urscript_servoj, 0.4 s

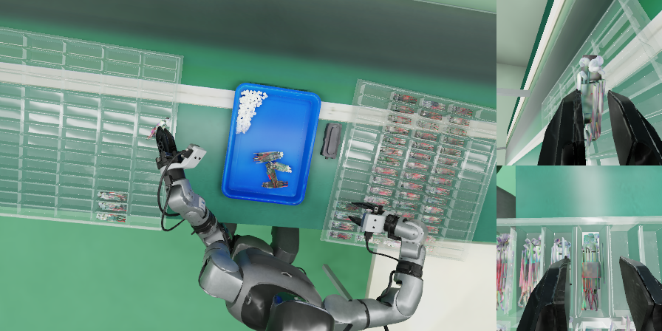R joints -43 -73 55 25 33 -28 77, 223 -207 57, -15 62 -77, 98 21 -2, 37. L joints -13 2 52 -35 74 9 -54, 238 386 125, 73 58 -36, -3 -50 -86, 19. Camera 341 302 991, -12 -17 -98, 39 -91 11
servoj([-0.7476, -1.2731, 0.9604, 0.4420, 0.5832, -0.4856, 1.3434]) # right
rq_move(135) # right
servoj([-0.2194, 0.0345, 0.9086, -0.6073, 1.2969, 0.1600, -0.9405]) # left
rq_move(194) # left

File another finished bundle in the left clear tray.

rq_move(133) # right
servoj([-0.5238, 0.0437, 1.1500, -0.6446, 1.5328, 0.6450, -1.0147]) # left
rq_move(255) # left
